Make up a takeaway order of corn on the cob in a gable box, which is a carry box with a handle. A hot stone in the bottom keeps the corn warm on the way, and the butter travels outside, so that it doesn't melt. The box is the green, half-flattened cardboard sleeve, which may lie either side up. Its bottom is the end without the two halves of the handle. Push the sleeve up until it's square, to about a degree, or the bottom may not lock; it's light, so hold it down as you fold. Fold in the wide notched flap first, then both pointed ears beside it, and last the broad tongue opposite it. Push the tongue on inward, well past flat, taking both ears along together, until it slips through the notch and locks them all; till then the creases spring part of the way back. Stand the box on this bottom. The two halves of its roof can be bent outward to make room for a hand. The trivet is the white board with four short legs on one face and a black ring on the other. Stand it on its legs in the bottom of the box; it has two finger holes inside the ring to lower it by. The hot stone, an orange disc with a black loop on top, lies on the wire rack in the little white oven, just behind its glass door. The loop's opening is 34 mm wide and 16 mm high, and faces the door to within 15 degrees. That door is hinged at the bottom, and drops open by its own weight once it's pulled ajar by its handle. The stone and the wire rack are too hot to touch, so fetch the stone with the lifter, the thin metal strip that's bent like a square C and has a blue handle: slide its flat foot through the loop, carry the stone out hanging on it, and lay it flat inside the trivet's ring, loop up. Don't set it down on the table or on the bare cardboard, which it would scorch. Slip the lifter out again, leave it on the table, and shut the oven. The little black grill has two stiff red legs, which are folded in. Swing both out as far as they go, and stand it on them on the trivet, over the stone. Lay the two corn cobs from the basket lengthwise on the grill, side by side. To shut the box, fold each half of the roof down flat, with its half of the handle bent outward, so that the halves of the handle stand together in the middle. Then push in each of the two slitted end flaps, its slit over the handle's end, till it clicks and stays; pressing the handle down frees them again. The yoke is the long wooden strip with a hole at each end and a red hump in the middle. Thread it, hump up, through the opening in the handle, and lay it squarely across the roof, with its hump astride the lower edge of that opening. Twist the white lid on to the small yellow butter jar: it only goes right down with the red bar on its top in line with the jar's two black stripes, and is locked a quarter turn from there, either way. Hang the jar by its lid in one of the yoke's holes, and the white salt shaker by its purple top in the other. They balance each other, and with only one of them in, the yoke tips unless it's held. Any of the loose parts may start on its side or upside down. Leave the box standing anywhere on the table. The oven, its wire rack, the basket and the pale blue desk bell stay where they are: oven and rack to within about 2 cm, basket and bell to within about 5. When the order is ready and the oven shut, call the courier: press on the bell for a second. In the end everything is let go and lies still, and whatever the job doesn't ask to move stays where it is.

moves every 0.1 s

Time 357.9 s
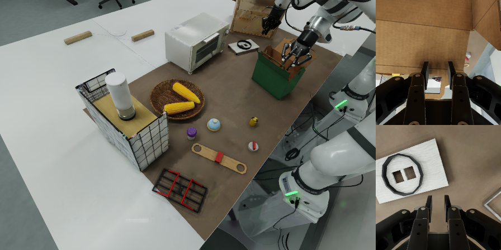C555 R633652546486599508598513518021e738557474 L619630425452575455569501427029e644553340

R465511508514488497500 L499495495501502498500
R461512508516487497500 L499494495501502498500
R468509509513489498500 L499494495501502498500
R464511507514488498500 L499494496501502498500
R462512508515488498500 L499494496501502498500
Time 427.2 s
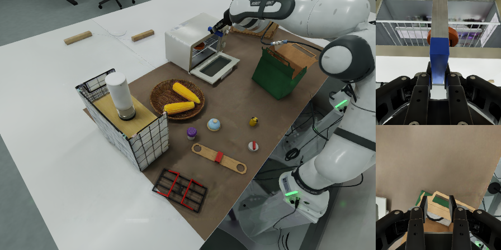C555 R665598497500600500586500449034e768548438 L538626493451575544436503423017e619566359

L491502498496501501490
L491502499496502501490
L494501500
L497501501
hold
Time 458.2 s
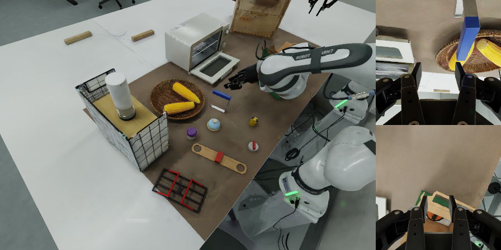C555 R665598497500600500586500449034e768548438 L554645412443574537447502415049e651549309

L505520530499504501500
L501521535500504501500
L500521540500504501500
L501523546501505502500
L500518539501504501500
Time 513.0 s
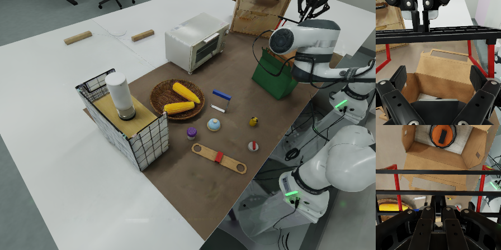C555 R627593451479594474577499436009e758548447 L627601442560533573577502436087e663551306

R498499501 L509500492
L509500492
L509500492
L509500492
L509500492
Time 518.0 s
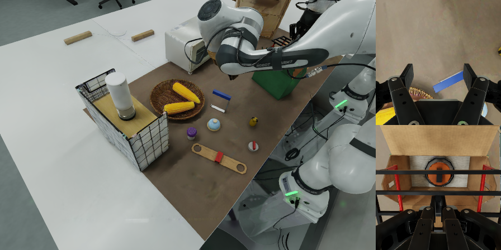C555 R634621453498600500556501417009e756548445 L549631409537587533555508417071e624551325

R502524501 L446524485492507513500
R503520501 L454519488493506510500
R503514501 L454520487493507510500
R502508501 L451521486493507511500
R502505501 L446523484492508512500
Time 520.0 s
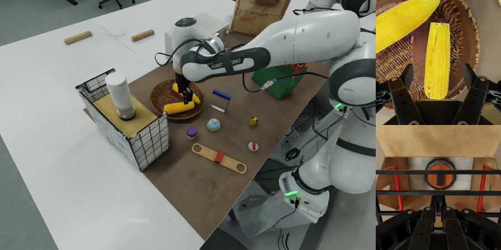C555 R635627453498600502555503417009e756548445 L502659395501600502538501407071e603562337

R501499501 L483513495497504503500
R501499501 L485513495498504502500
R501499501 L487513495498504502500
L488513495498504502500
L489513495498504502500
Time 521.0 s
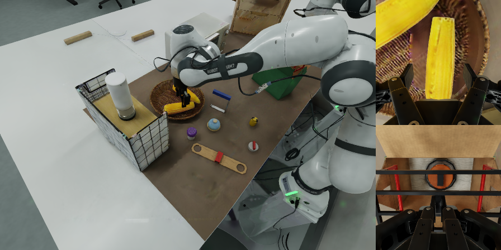C555 R635627454498600503555503416009e756548445 L500664395500600501538501407071e600564338

L492504493498504502500
L492504493498504502500
L492504493498504502500
L492504493498504502500
L492504493498504502500
L493504494498504501500
L496503496
L497502499
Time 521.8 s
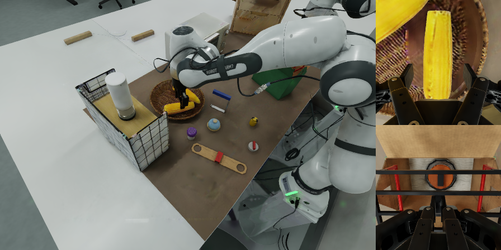C555 R635627454498600503555503416009e756548445 L499665394499600500534500406071e600564338

L498500500
L498500500
L498500500
L498500500
L498500500
L498500500
L498500501
L498500501
L498499501
L498499501
L498499501
L498499501
L498499501
L498499501
L498499501
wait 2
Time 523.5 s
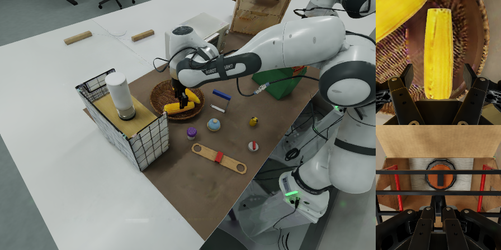C555 R635627454498600503555503416009e756548445 L498665394499600500534500406071e599564338

hold
hold
hold
hold
hold
hold
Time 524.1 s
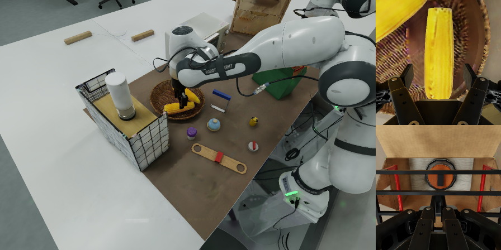C555 R635627454498600503555503416009e756548445 L498665394499600500534500406071e599565338

hold
hold
hold
hold
hold
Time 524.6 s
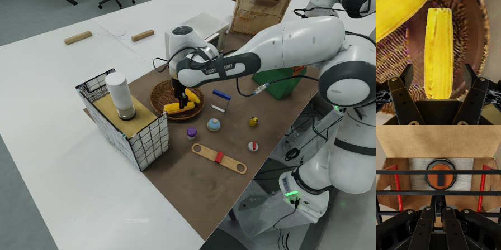C555 R635627454498600503555503416009e756548445 L498665394499600500534500406071e599565338

hold
hold
hold
hold
hold
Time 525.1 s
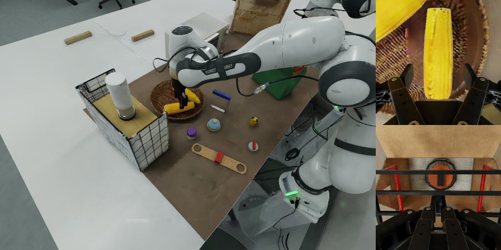C555 R635627454498600503555503416009e756548445 L498665393499600499534500406071e599565338

hold
hold
R500515500500500499492 L501508500500499500500
R500530500501500498492 L501516500
R499529500 L501515500
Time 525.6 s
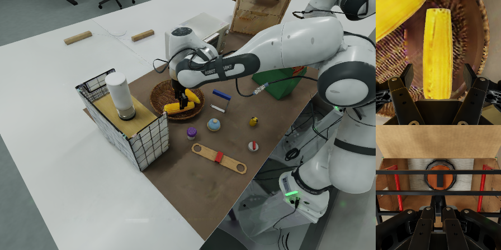C555 R635630453498600502555503417009e756548445 L498667393500600499534499406071e599565339

R499536501 L501517500
R498539501 L500517501501498501500
R498545501 L500516501
R499547501 L500515501501498502500
R499536500 L500511501501498502500
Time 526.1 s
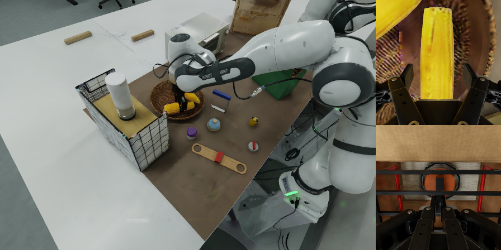C555 R635645454499600502556502417009e753549448 L498672393501600498534498406071e597567339

R499531500 L500507501501498502500
R498526499 L500503501501498502500
R498524499 L501502501501498502500
R498522499 L500501501501498502500
R498516499 L500501501501498502500
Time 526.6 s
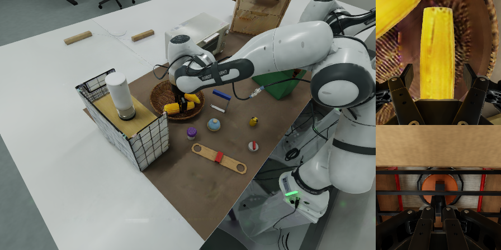C555 R635654454499600502556502417009e750549450 L498673393501600498534498406071e597567340

R498513499 L500501501501498502500
R498511499 L500501501501498502500
R498511499 L500501501501498502500
R499510498 L501502500501498502500
R499511498 L502502500
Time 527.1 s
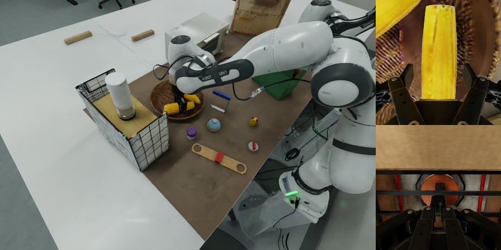C555 R635658454499600502556502417009e748550451 L498674394500600499534499406071e597567340

R498511499 L503500499
R498510499 L503499499
R498508499 L503498499500498501460
R498505499 L503498499500499500460
R498503499 L503497499500499500460
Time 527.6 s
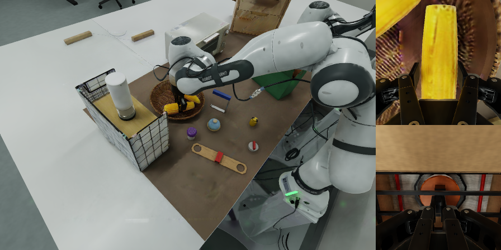C555 R635660454499600502556502417009e748550452 L498674394499600499534500406049e597567340

R498502499 L503497499500499500460
R498502499 L503498499500499500460
R498502499 L503498499500499500460
R499502498 L503498499500499500460
R499501498 L503498499
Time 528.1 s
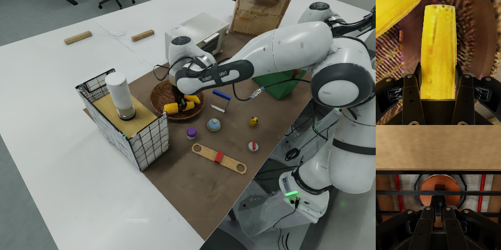C555 R635660454499600503555503417009e747550452 L498674394499600499534500406044e597567340

L503498499
L503498499
L503498499
L503498499
L503498499
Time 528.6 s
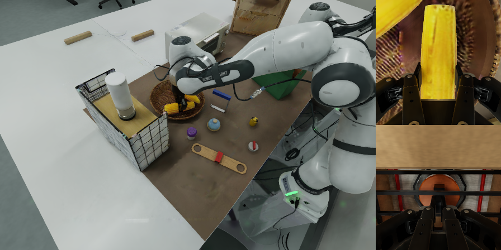C555 R635660453499600503555503416009e747550452 L498674394499600499535499406044e597567340

L502498499
hold
hold
hold
hold
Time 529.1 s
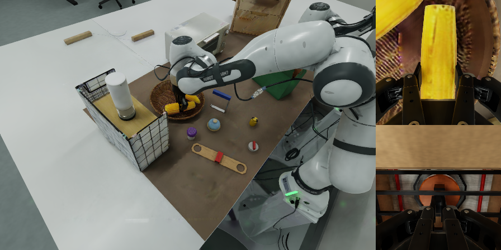C555 R635660454499600504555503416009e747550452 L499673393500600499535499406044e597566339

hold
hold
hold
R499500500500500500522
R499500500500500500522
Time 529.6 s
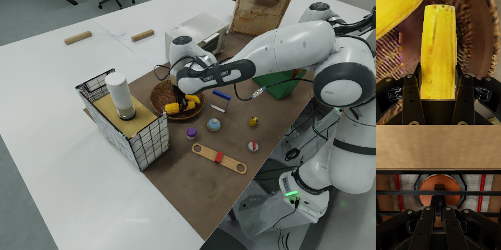C555 R635660454499600504555503416014e747550452 L499673393499600499535500406044e597566339

R499500500499500500522
R500500500499500500511
hold
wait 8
R501477499 L500477500
R501454499 L500453500
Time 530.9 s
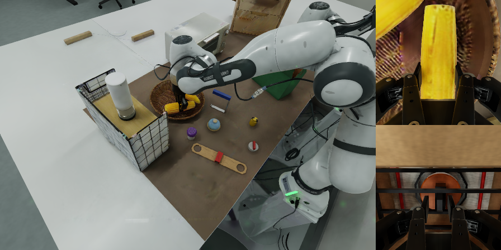C555 R634659454499600503555503416030e748550452 L498672394499600500535500406044e599565339

R502432500 L510435504500503500490
R504419500 L521425507499505499490
R508415502501498500500 L537432514499510499490
R512416503500496501500 L550441520499514498490
R516438508498493504500 L553457521499515498490
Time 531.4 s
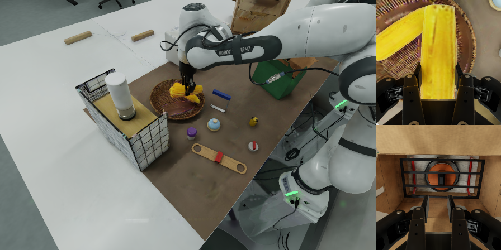C555 R633632454496600502557504418030e755548446 L507647399498600501529501404044e608559335

R519459511497490505500 L552469518498515498490
R522476514496488506500 L549477514498515498490
R521489511497491504500 L535486507498511498490
R522494511498491506500 L535487507499511498490
R522496511498490508500 L537486508499512498490
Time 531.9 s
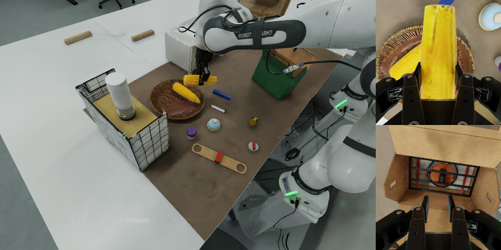C555 R637623457490599496567504426030e763548441 L521638405498600500517500401044e617554333

R523496512498488510500 L543483511499514498490
R520496510499491508500 L536486509499512498490
R521496509499491508500 L538485510499512498490
R520496507499490509500 L539484511499513498490
R521495508498488510500 L543483513499514498490
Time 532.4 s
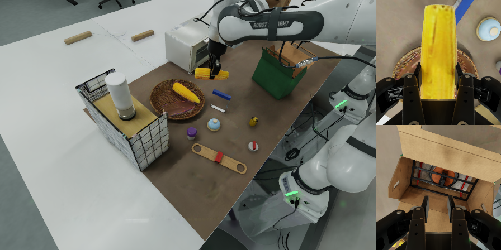C555 R641621461481598490576508436030e770548437 L533633410498600500504500400044e623552330

R519496507499491508500 L535486510499511498490
R520496507499491509526 L537485511499512498490
R519496506499490510526 L538485511499513498490
R521496507498488511525 L543483513500514498490
R518497506499491509513 L535486510500511498490
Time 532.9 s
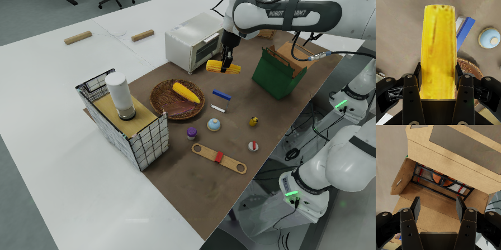C555 R646620466472595485583516446056e777549435 L546627415497600499492499400044e629550329

R519496506499491509500 L537485511500511498490
R519496505499490510500 L539485512500512497490
R520496506498488512500 L544483515500514497490
R517497504499491509500 L537487512500512497490
R518497504499491510500 L539486513500512496490
